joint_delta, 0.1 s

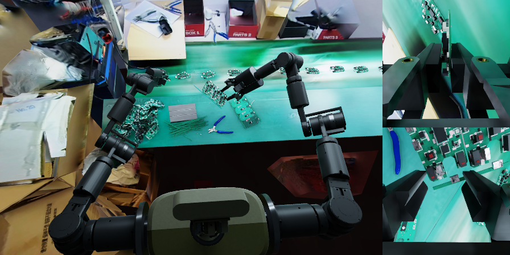R joints -17 78 61 -35 64 93 -121, 611 -173 145, 9 54 -84, 74 53 42, 38. L joints -152 -103 126 -33 -26 52 96, 770 138 89, 54 -34 -77, -61 46 -64, 8. Camera -8 44 1184, 40 -3 -92, -6 -100 0

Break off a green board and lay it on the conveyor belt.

R500500500500500500500494 L528501487504553481423492
